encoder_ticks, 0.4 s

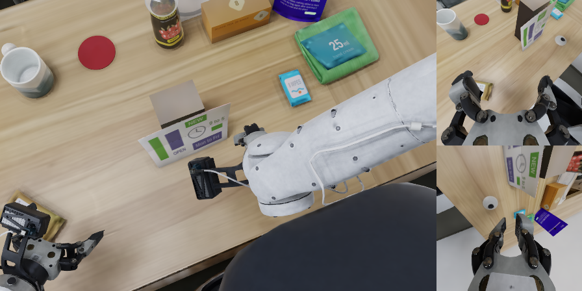R joints 46 -78 -49 -122 4 19 47, 371 -97 199, 41 -5 -91, 90 -10 42, 20. L joints 108 -51 -104 -119 42 -34 -39, 375 262 183, 61 -58 -54, -66 -75 5, 120. Camera 180 49 1039, 25 -10 -96, -39 -92 0
2571,1159,1488,657,2091,2269,2578,20,3280,1472,859,696,2520,1663,1607,120

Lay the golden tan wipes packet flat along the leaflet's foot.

2625,1264,1424,607,2081,2216,2567,20,3193,1555,909,776,2458,1590,1565,120
